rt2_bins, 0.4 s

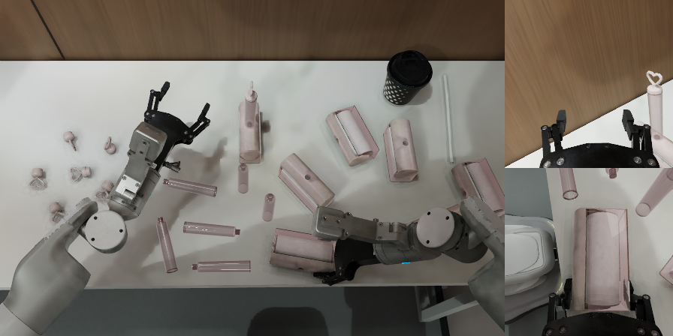R 365 -141 26, 9 57 -82, 99 -16 0, 61. L 596 112 174, 91 -41 8, -38 -89 -24, 70. Camera 146 3 872, 42 -1 -91, 1 -100 2

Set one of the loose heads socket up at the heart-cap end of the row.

0 127 130 140 129 129 128 182 128 124 132 130 146 132 0
